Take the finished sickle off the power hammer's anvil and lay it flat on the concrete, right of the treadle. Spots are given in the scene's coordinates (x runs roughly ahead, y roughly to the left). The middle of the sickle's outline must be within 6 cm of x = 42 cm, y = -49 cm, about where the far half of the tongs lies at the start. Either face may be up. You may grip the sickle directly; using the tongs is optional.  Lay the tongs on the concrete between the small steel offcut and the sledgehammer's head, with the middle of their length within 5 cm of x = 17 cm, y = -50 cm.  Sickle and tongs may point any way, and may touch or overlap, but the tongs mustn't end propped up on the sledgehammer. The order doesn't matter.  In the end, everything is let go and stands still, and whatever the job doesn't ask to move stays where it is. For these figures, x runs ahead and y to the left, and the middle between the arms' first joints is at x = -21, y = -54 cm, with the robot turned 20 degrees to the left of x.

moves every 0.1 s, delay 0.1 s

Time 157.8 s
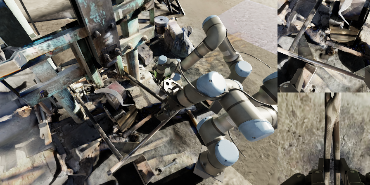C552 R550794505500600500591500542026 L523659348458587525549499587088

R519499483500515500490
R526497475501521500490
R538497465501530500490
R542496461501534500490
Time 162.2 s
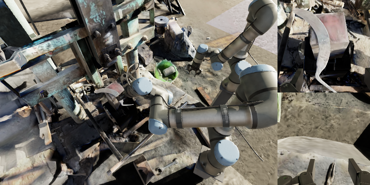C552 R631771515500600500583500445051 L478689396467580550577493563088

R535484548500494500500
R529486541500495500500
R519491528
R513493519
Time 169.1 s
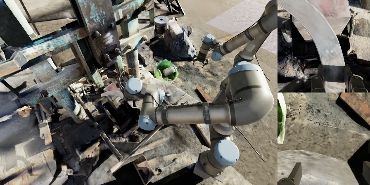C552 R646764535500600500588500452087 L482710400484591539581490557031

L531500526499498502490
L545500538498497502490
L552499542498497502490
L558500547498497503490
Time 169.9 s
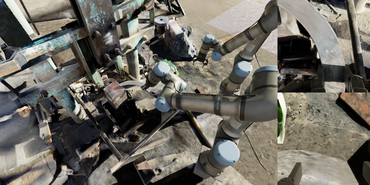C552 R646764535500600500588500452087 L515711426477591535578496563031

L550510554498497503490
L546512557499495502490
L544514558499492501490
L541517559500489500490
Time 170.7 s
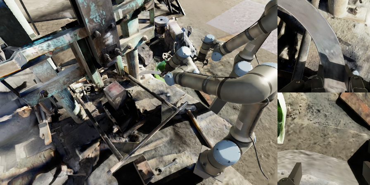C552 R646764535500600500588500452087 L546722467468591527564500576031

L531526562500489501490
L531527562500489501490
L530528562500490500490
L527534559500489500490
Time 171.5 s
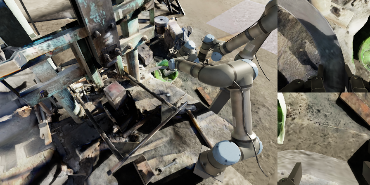C552 R646764535500600500588500452087 L565747508461591516539500592031

L492570514500483500490
L485573503500483500490
L482572499500484500490
L480571497500485500490
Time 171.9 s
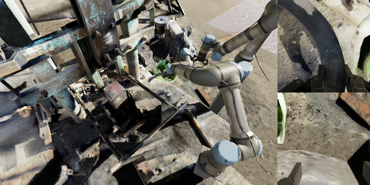C552 R646764535500600500588500452087 L562773513459591508519500598031

L480570497500485500490
L482564496500487500490
L484557495500490501490
L487547494500495501490
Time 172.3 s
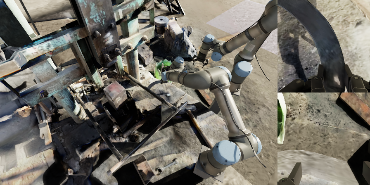C552 R646764535500600500588500452087 L555797511458591500501500600031

L488543493
L492532494
L495525496
L498517499
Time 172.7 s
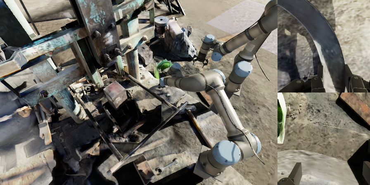C552 R646764535500600500588500452087 L552811509458591499498500600031

L499515500
L500509500
L500504500
hold
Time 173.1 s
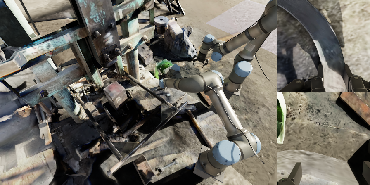C552 R646764535500600500588500452087 L552816509458591499498500600031

hold
L500500500500500500540
L500500500500500500540
L500500500500500500540
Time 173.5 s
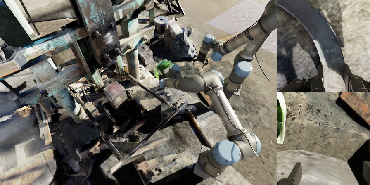C552 R646764535500600500588500452087 L552816509458591499498500600036

L500500500500500500540
L501493500500500500534
L503487500500500500521
L507468501500500500508
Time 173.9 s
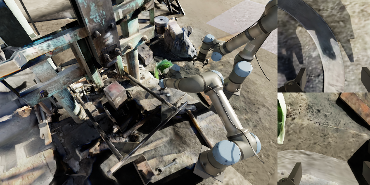C552 R646764535500600500588500452087 L552815509458591499498500600084

L510454501
L513435502
L515427501
L515430501
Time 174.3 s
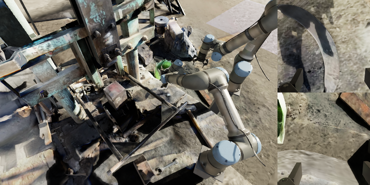C552 R646764535500600500588500452087 L555798509458591499498500600088

L513438501
L509457501
L507470501
L503487500
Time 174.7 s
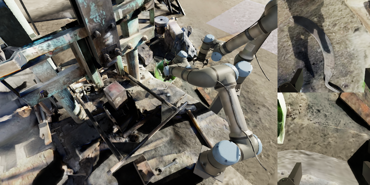C552 R646764535500600500588500452087 L559778509458591499498500600088

L502494500
hold
hold
hold
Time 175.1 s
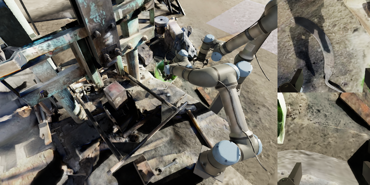C552 R646764535500600500588500452087 L560776509458591499498500600088

hold
hold
hold
hold
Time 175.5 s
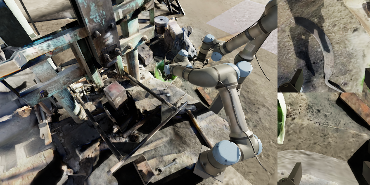C552 R646764535500600500588500452087 L560775509458591499498500600088

hold
hold
hold
hold
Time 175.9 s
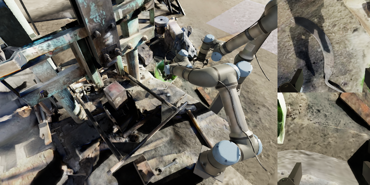C552 R646764535500600500588500452087 L560775509458591499498500600088

hold
hold
hold
hold
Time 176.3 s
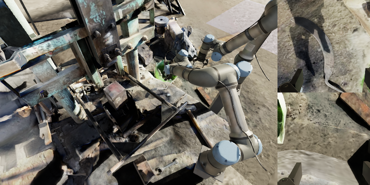C552 R646764535500600500588500452087 L560775509458591499498500600088

done
